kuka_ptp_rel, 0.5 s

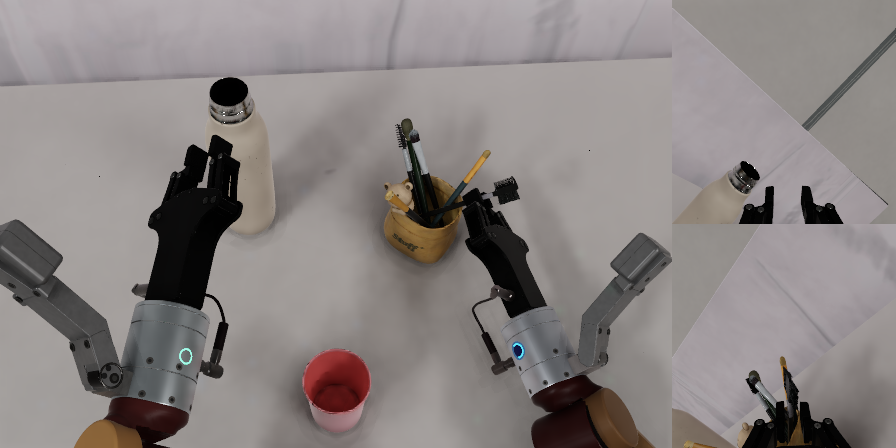R joints 23 21 -43 -68 82 -26 7, 617 -133 93, 97 22 8, 20 -64 -74, 13. L joints -10 26 23 -109 -67 -7 17, 570 129 267, 97 -22 12, -25 -71 66, 24. Camera 168 60 782, 53 -5 -85, -9 -100 0

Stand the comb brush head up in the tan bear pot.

R: PTP_REL {A1 1.00, A2 2.76, A3 -0.91, A4 -3.28, A5 -1.58, A6 3.11, A7 -3.81}
R: GRIP(0.0)
L: GRIP(24.8)
